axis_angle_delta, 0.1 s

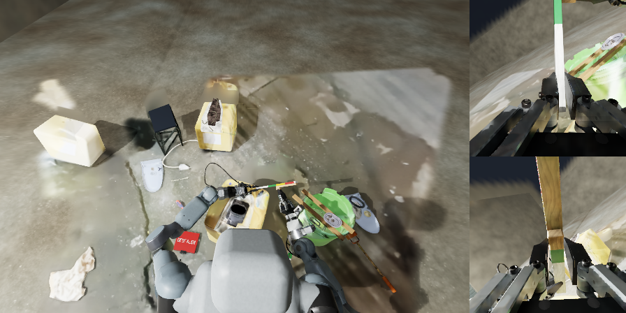R 490 -187 497, 90 35 25, 43 -69 -59, 18. L 547 -95 424, 17 -98 4, -87 -17 -46, 9. Camera -57 26 1475, 62 3 -79, 4 -100 -1

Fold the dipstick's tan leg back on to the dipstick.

right position: -0.4 0.6 0.4; rotation: 0.34 -0.47 0.82 1.3; gripper: 4.2
left position: -0.1 -0.1 -0.3; rotation: 0.46 0.89 0.03 0.4; gripper: 0.0
